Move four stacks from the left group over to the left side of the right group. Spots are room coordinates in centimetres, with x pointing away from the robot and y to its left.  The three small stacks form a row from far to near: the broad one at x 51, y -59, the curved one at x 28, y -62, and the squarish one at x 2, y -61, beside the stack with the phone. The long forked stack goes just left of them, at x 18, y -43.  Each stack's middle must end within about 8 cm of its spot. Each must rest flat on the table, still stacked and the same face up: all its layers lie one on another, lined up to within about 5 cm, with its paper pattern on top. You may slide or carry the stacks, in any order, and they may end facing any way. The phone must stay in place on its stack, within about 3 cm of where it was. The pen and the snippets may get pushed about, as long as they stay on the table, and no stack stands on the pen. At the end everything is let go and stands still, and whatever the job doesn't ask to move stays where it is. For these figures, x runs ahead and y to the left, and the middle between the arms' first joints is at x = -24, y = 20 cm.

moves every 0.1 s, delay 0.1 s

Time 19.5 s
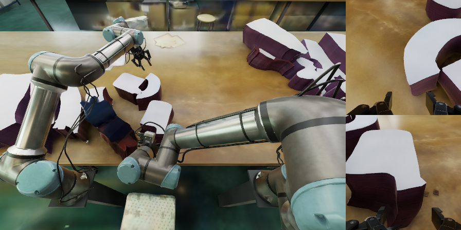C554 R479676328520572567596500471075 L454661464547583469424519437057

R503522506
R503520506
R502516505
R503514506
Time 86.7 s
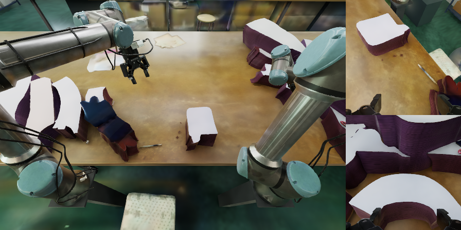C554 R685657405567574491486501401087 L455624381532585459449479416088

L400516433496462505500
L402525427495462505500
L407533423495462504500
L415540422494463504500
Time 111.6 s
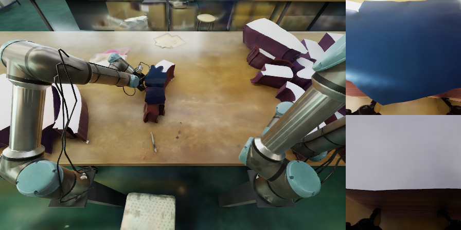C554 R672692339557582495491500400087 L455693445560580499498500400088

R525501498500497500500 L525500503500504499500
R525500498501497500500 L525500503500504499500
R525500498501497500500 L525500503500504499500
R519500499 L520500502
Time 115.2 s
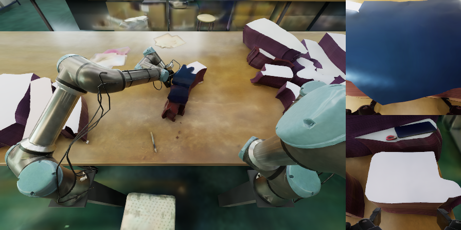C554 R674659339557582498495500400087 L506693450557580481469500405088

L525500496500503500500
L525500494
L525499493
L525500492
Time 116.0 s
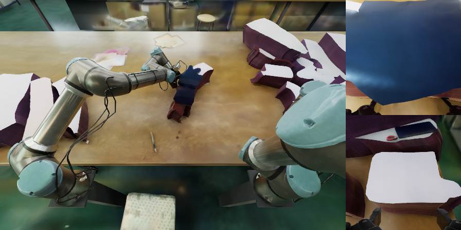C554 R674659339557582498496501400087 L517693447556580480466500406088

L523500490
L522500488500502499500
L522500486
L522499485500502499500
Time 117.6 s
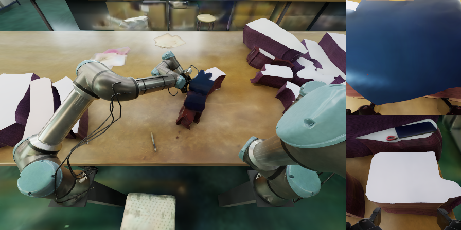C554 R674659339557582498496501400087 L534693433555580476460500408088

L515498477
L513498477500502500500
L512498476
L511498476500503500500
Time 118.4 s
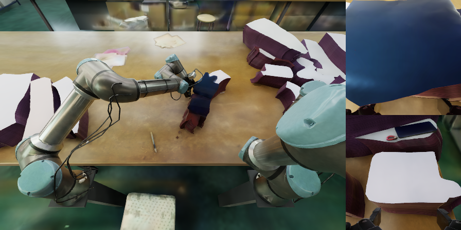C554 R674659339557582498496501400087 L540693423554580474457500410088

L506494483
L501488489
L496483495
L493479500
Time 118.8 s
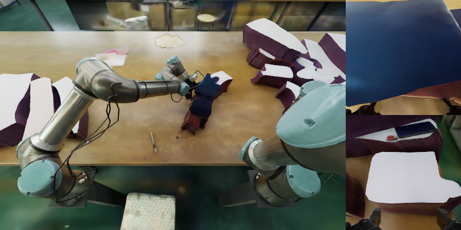C554 R674659339557582498496501400087 L541693419554580473456500410088

L491476503
L489475505
L488475506
L488477506
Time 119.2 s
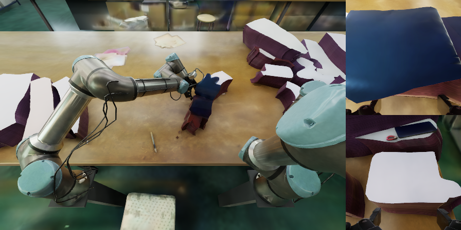C554 R674659339557582498496501400087 L539687419554580473456500410088

L489477506
L490476505
L491475504
L492474504
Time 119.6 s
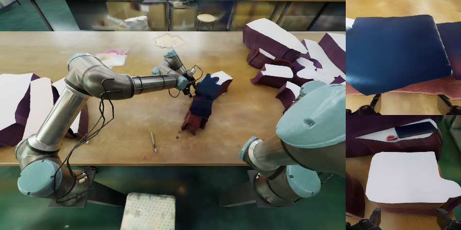C554 R674659339557582498496501400087 L537683420554580473456500410088

L492474504
L493473504
L493473504
L493473504
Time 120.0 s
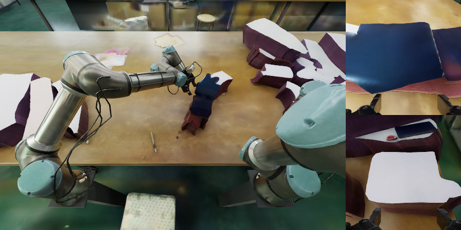C554 R674659339557582498496501400087 L535677421554580473456499410088

L494477504
L494479504
L495480504
L495480503
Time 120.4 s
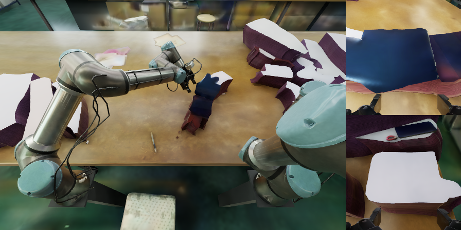C554 R674659339557582498496501400087 L534672422554580473456499410088

L495481503
L496481503
L496483503
L496484503
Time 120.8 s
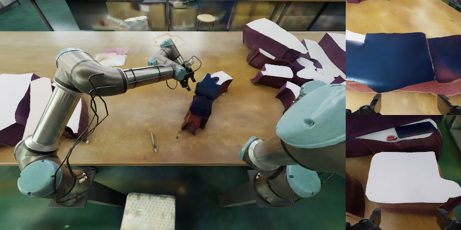C554 R674659339557582498496501400087 L533668422554580473456499410088

L496485503
L497486502
L497487502
L497488502
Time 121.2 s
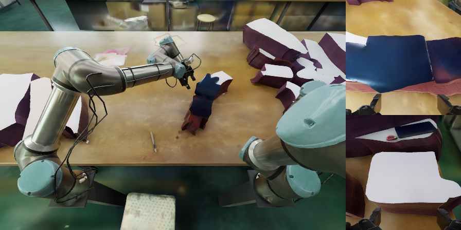C554 R674659339557582498496501400087 L532665422554580473456499410088

L497489502
L497490502
L498491502
L498491502
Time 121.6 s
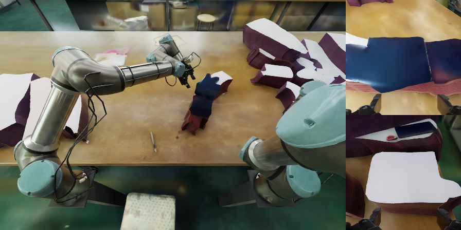C554 R674659339557582498496501400087 L531664423554580473456499410088

L498492502
L498492502
L498492501
L498493501
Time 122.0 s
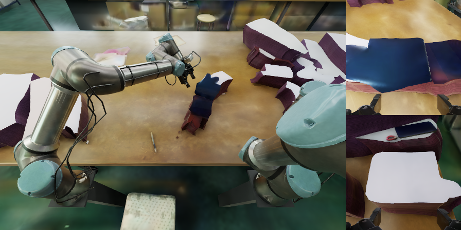C554 R674659339557582498496501400087 L531662423554580473456499410088

L498493501
L498493502
L498493502
L499493502
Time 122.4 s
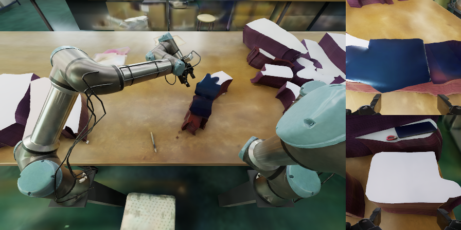C554 R674659339557582498496501400087 L531661423554580473456499410088

L499492502
L499493501
L499493501
L499494501
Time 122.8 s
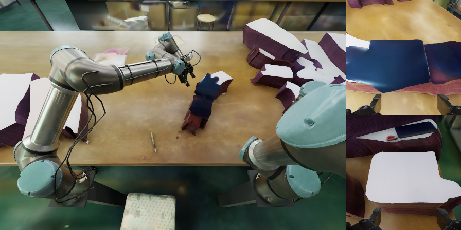C554 R674659339557582498496501400087 L531660423554580473456499410088

L499495501
L499496501
L499497501
L499497501
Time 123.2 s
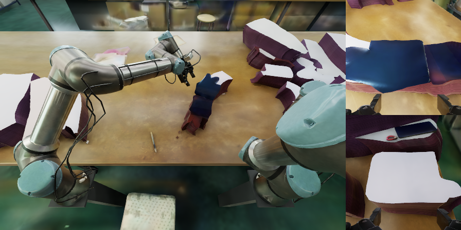C554 R674659339557582498496501400087 L531660423554580473456500410088

L499498501
hold
hold
hold
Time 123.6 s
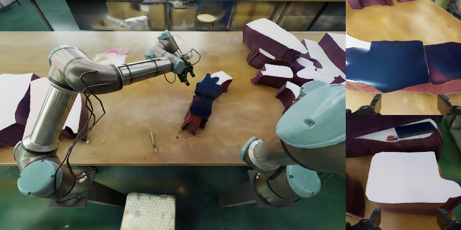C554 R674659339557582498496501400087 L530659424554580473456500410088

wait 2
L492497503500499500500
L469485512500496500500
L432468523500491500500
L388450532500485500500
L400456527500486500500
L366445526500482500500
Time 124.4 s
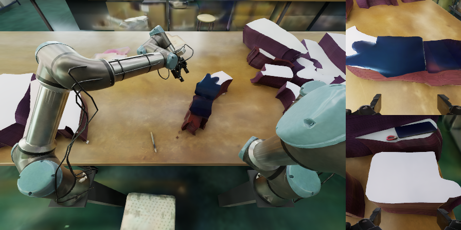C554 R674659339557582498496501400087 L517652429556580477461500408088

L397459517500486501500
L361449511500481500500
L391462506500485501500
L354453495499480500500
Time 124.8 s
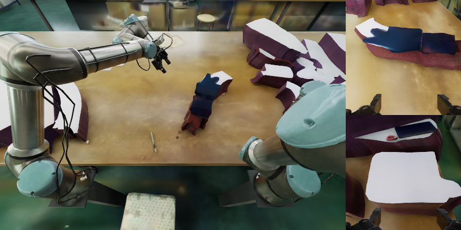C554 R674659339557582498496501400087 L488640434558580485474500403088

L387465493499484500500
L353459478499479500500
L387469479500484500500
L358466461500479500500
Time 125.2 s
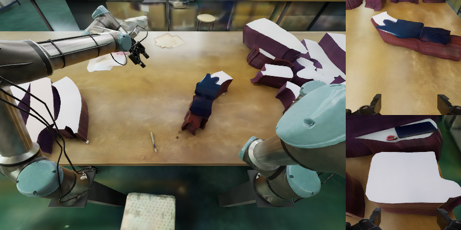C554 R674659339557582498496501400087 L453629433560580494491500400088

L392476466500484500500
L371476447500480500500
L403484456500485500500
L389485439500481500500
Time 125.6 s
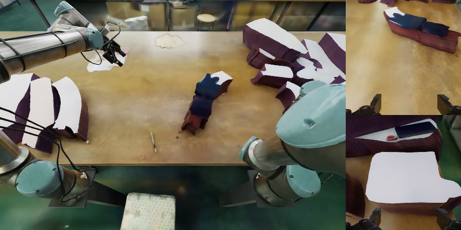C554 R674659339557582498496501400087 L427623425560580503504500400088

L385489427500479500500
L409493438500483500500
L413497433500482500500
L427501437499484500500
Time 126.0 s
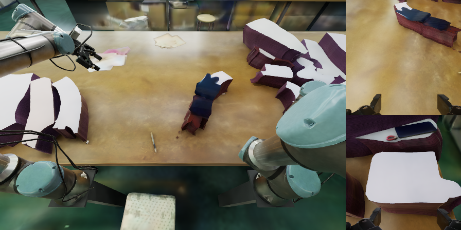C554 R674659339557582498496501400087 L401619411559580512519501402088

L443502447499487500500
L461503462499491500500
L477503476499495500500
L488503487
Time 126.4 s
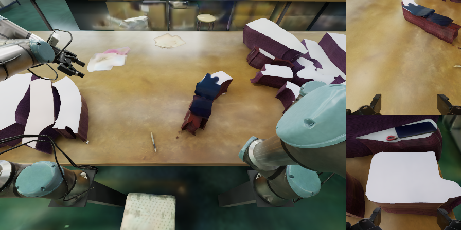C554 R674659339557582498496501400087 L386619398558580519530500405088

L494502494
L497502497
L499501499
hold
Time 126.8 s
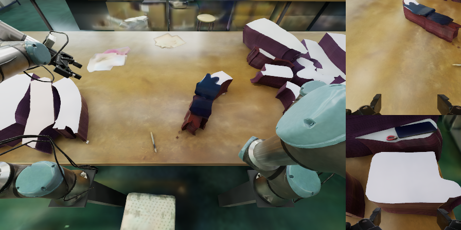C554 R674659339557582498496501400087 L384619396557580519532500405088

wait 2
R500499502
R500498508500500501500
R500495518501501503500
R499492530501501504500
R497489544502502506500
R494486558502503507500
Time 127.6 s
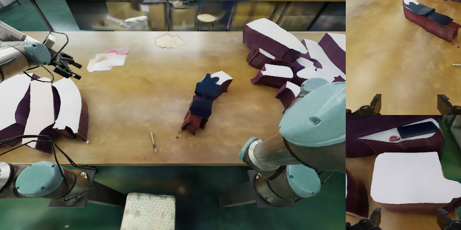C554 R674658344555583498495501400087 L384619396557580519532500405088

R490484571503504508500
R483483582503505509500
R475482593502506509500
R465482602501507510500
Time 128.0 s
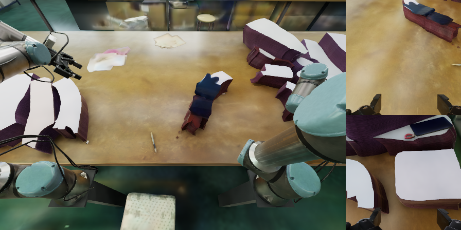C554 R672654358550586499492503400087 L384620396557580519532500405088

R453483608500508510500
R440485613499509509500
R449490587499507507500
R438492587498508506500
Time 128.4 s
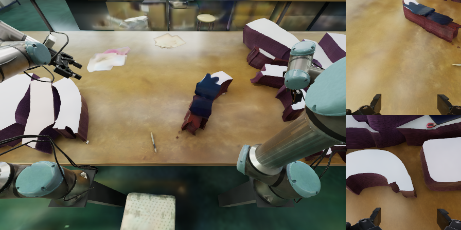C554 R663650384543590496485503401087 L384619396557580519532500405088

R425494587497508505500
R407495592496509504500
R422497572496507503500
R409499571495508501500
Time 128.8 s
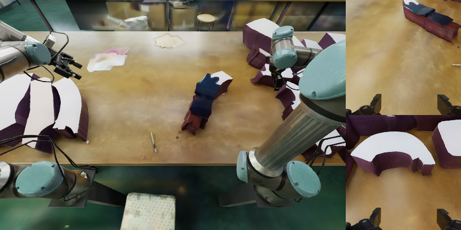C554 R647648405539592492478500402087 L384619396557580519532500405088

R397502566495509500500
R379505565494510498500
R400505549495508498500
R390507542495508496500
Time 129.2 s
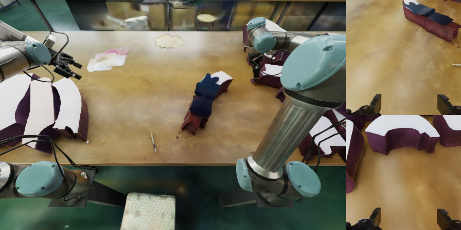C554 R623648422537592485471496404087 L384619396557580519532500405088

R382510533495508495500
R368512527495509493500
R394511518496507494500
R389512509496507492500
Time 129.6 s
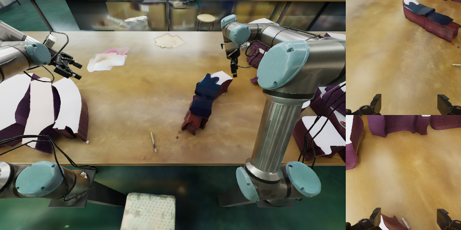C554 R596649432539589479465494407087 L384619396557580519532500405088

R388514500497507491500
R381516492497507490500
R379517484498507489500
R384517478498506488500
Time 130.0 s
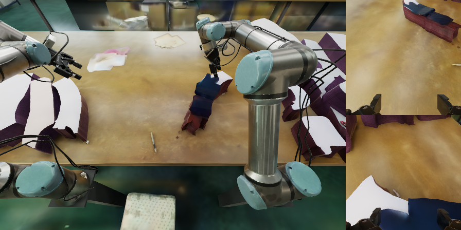C554 R569652433544586474459494409087 L384619396557580519532500405088

R394517473499505488500
R408516470499504489500
R423514471500503490500
R440512474500503492500
